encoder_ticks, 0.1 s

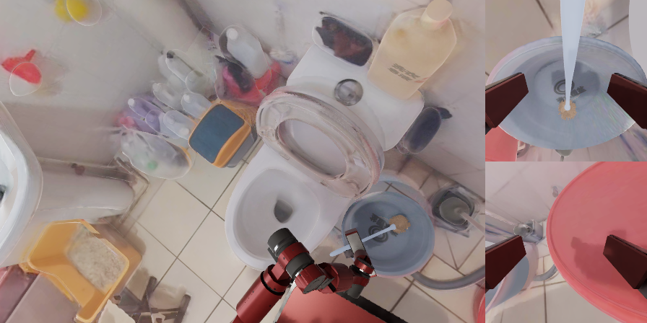R joints 82 -84 -67 -125 24 70 15, 388 -423 270, 78 0 -62, -32 -86 -40, 92. L joints -18 100 60 -99 -103 25 129, 436 119 191, 7 -5 -100, 65 76 1, 92. Camera 535 352 1466, -1 26 -97, 46 -86 -23
2982,1089,1291,622,2322,2848,2216,92,1839,3181,2728,926,871,2333,3516,92

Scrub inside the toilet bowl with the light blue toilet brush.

2982,1089,1291,622,2322,2848,2216,92,1858,3188,2740,948,877,2325,3513,92
